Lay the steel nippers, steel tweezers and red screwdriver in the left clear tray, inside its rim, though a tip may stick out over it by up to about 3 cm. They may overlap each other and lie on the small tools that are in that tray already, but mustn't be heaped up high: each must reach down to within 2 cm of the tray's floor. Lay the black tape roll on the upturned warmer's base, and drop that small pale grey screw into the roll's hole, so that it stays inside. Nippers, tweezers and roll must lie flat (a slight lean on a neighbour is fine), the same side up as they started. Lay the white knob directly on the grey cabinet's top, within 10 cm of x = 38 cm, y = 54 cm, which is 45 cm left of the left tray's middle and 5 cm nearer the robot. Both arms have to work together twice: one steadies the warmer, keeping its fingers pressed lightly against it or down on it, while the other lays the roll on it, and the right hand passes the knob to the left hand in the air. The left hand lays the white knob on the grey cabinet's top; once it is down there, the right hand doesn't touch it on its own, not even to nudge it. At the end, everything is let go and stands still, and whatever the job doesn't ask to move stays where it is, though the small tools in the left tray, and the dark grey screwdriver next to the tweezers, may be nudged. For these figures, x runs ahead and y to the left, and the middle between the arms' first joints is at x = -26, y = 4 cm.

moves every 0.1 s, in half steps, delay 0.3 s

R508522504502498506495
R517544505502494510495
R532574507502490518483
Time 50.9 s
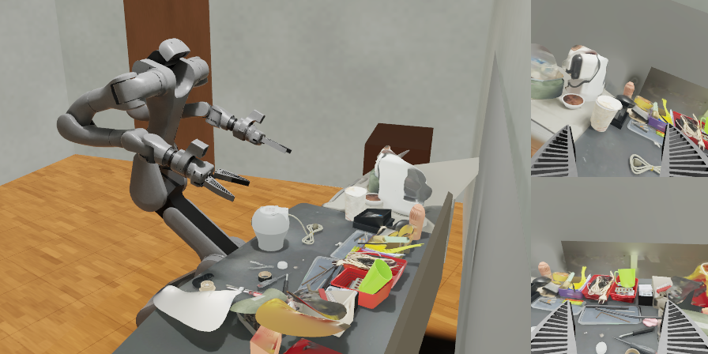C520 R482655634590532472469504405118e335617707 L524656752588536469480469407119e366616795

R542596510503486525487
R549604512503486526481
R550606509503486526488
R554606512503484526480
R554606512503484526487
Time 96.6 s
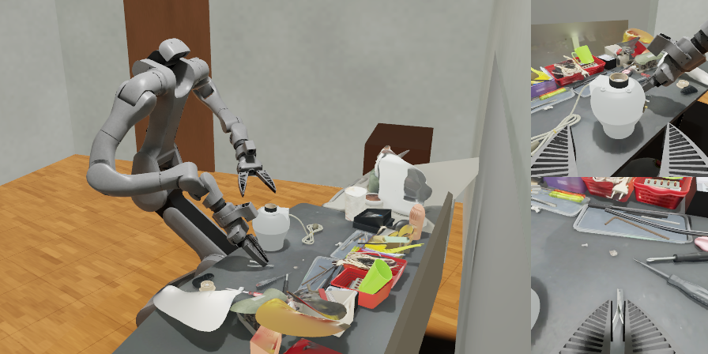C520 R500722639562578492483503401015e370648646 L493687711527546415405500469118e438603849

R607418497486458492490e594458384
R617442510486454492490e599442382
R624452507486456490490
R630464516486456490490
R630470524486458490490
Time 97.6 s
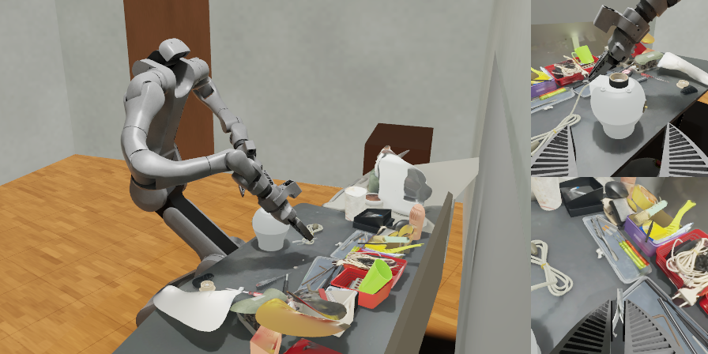C520 R541707654560577524549489414015e411635620 L493687711527546415405500469118e438603849

R625492562491456488490
R615506562493464492490
R601520561495472493490
R565528549498484494490
R534530534500494496490
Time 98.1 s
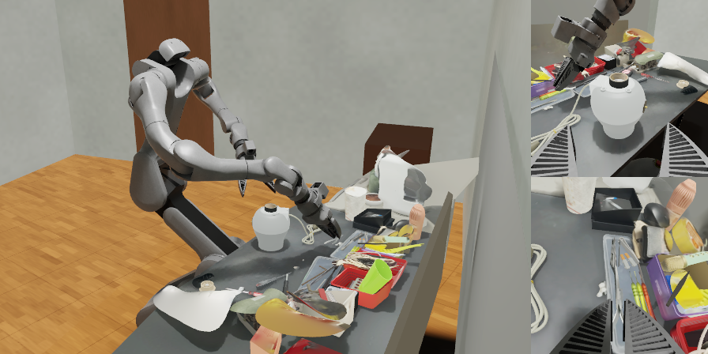C520 R567712667551577539577479440015e438630628 L493687711527546415405500469118e438603849

R515528518
R510522511
R507510506
R506500504
R504498500
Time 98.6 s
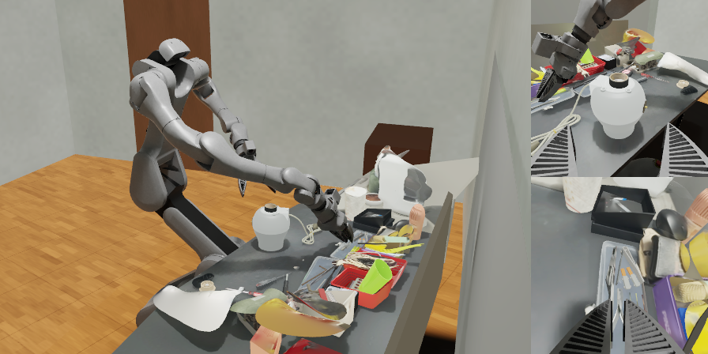C520 R578721675549576543582476448015e452629645 L493687711527546415405500469118e438603849

R504498500
R504496500
R504496499
R504498499
hold
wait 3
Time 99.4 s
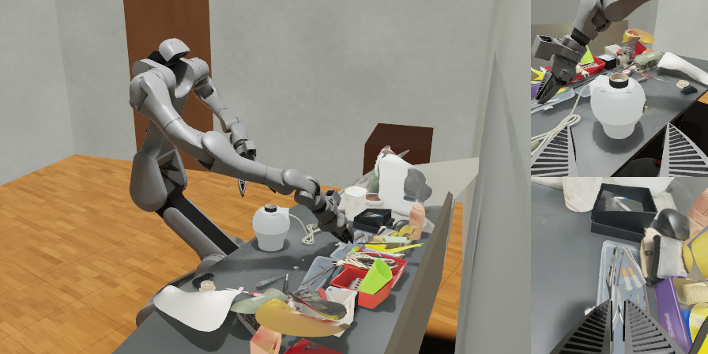C520 R578722676549576543582476448015e453629647 L493687711527546415405500469118e438603849

R500498500500500500514
R500500500500500500510
R500500500500500500509
hold
hold
hold
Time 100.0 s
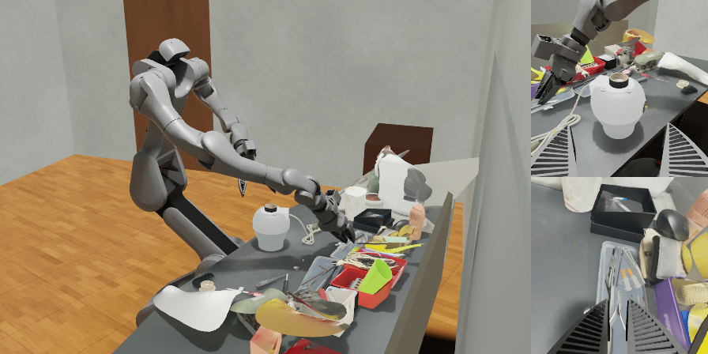C520 R579721676549576543582476448023e453629646 L493687711527546415405500469118e438603849

R495476491501508502500
R489452481503514501500
R463434452507526502500
R440428429508536504500
R412452411508538505500
R395476407509538507500
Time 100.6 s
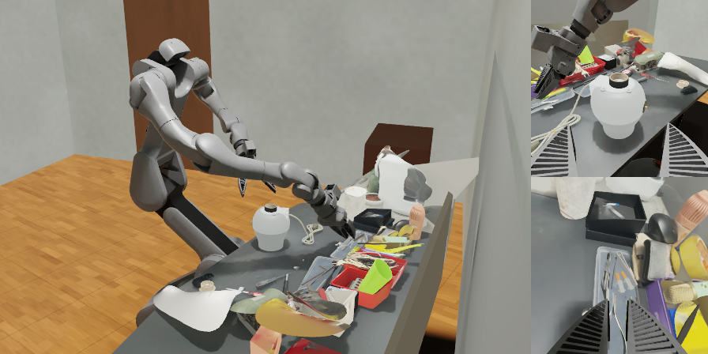C520 R578714673553575540578476443023e447629639 L493687711527546415405500469118e438603849

R387494403507538508500
R387496407507538508500e387524471
R384504411509536507500e387524484
R377516420510536509500
R376520418508536510500
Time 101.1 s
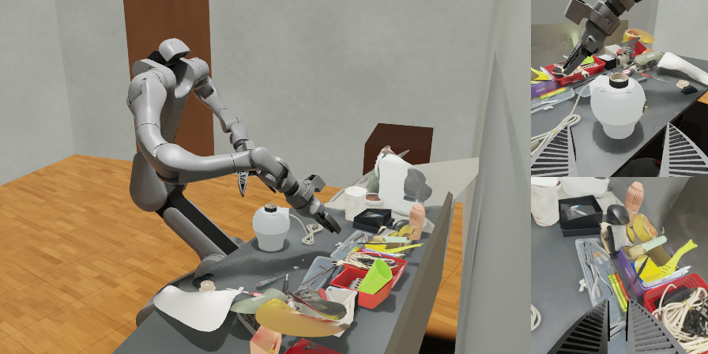C520 R560699651563573526554482418023e424632621 L493687711527546415405500469118e438603849

R378522419509536507500
R378528424509536507500
R375536427510536509500
R376540429510536509500
R378542430512536508500
